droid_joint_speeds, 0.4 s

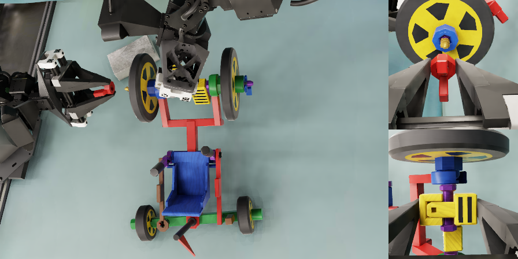R joints -10 7 9 14 46 -19, 53 13 174, -7 49 -87, 100 3 -7, 50. L joints 22 4 79 22 -83 62, 53 153 146, 5 -100 -2, -42 0 -91, 21. Camera -244 -205 707, 34 29 -89, 10 -96 -27

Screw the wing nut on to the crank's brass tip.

[0.00, 0.00, 0.00, 0.00, 0.00, 0.00, 0.42, -0.04, 0.05, -0.02, -0.03, -0.04, -0.68, 0.86]
